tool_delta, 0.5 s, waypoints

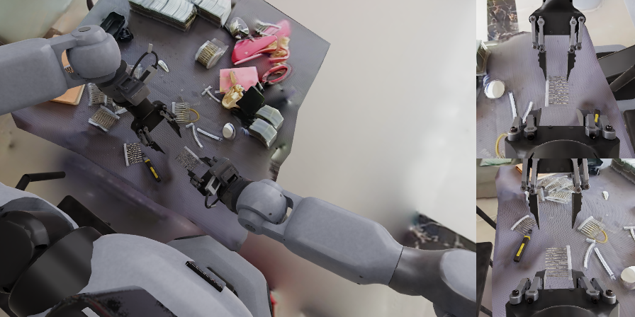R -108 909 244, -52 71 48, 68 0 73, 40. L -167 875 292, 35 88 -31, -66 0 -75, 57. Camera 970, 0 96 28, 100 0 0

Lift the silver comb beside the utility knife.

R502498498501500498488 L508499512500500500501
